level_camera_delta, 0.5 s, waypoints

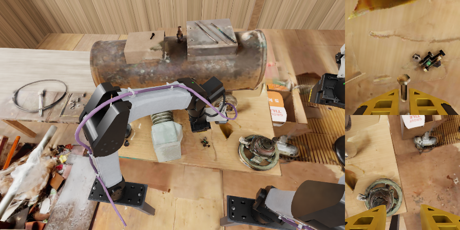R 375 397 294, 16 90 41, 94 -1 -34, 29. L 69 612 348, 19 98 10, 9 8 -99, 5. Camera 694, -6 83 55, 100 7 0

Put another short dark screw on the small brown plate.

R500500500500500500499 L404317567514439473495
